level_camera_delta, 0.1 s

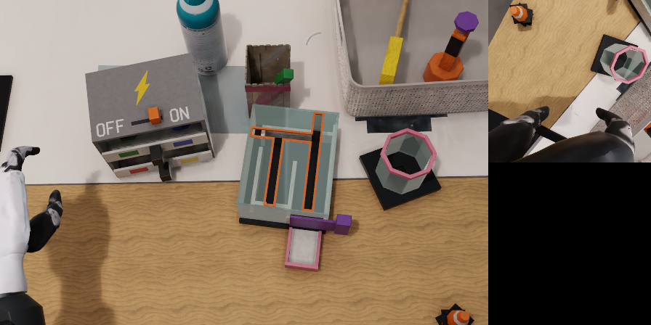R 279 686 250, 0 99 11, -60 -9 80, 54, tips -17 86 169, -16 159 178, -33 104 137, -39 104 115, -53 104 115. L -290 679 267, 45 61 65, -22 -63 74, 53, tips 42 99 150, 42 174 146, 50 117 106, 63 116 91, 86 113 82. Camera 876, -6 92 38, 100 6 0

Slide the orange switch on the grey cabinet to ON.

done
